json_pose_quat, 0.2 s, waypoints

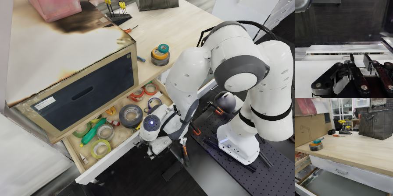R 294 366 -125, 11 1 -99, 1 100 1, 28. Camera 72 540 800, 41 -35 -84, -65 -76 0
{"arm": {"position": [0.294, 0.366, -0.125], "rotation": [0.057, 0.008, 0.998, 0.006], "gripper": 0.028}}

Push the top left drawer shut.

{"arm": {"position": [0.351, 0.369, -0.133], "rotation": [0.087, 0.002, 0.996, -0.002]}}
